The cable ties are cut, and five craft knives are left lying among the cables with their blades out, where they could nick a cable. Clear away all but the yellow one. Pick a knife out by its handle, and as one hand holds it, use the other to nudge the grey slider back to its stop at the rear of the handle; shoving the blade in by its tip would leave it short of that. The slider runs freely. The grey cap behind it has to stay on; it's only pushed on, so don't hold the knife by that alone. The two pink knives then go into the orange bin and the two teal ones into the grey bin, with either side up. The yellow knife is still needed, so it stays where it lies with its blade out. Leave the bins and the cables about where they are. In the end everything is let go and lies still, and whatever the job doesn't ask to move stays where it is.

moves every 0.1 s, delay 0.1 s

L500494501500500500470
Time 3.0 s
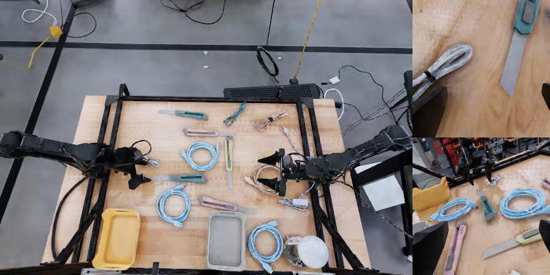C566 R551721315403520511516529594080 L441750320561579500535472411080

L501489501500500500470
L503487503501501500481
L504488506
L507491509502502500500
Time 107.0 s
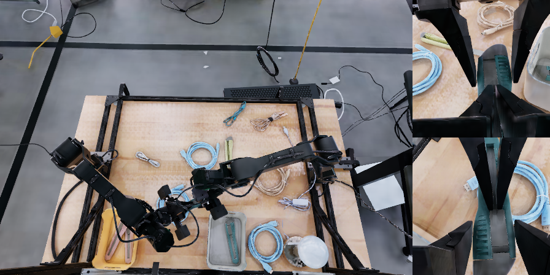C566 R494725287447580473454499589035 L489723283574553543547506412000

R501504501 L492490495
R501503500 L495495497
R501502500 L498498499
R501503501
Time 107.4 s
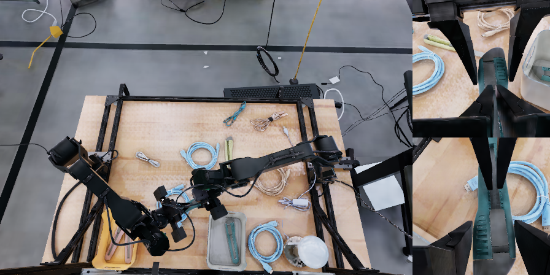C566 R494725287447580473454499589035 L487719282574553543547506412000

R501503500
R501503501
R501503501
R501503501
R501503500
R501503500
R501502501
R501502500
R501502500
R501502500
R501502500
R501502500
R501502500
R501502500
R501502500
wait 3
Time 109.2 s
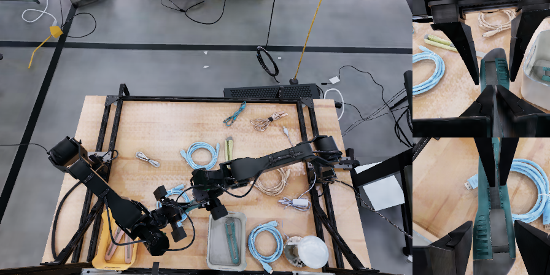C566 R495726287447581473454500589035 L486719282574552543547506412000

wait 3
R505500496500496499490 L496497497500500500540
R509499492500491499490 L491495495499500500540
R511498490500489499490 L488495494500499500540
R511497490500488499490 L488495494500499500521
R512498490501488499490 L488495493500500500508
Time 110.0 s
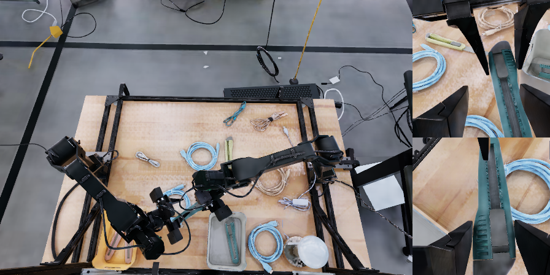C566 R498725284452581467444501583035 L483718280573552543547506412045

R511497490501489500490 L489496494
R511497490500489500490 L488494494
R512498490500488499490 L488495494
R512497490501488499490 L488494493
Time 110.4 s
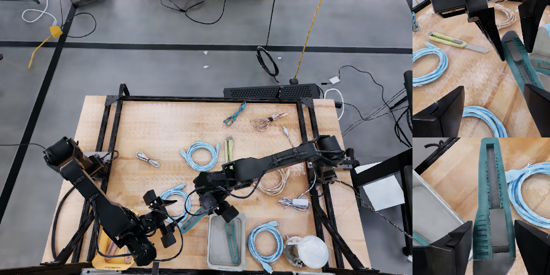C566 R502724280459582460432502573035 L478716277574552543547506412049

R510496490501489499490 L488494493
R511497490501489500490 L488495494
R511497490500489500490 L488495494
R510498491500490499490 L489495494
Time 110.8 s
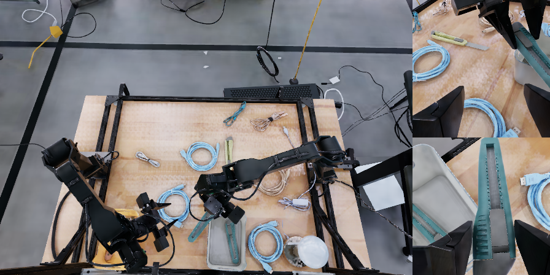C566 R506723276467583455421502562035 L474713275574552543547506412049

R510497491500490499490 L490495494
R507498494501493500490 L493496496
R506498495501493500490 L496498497
R506498495500493500490 L498500499
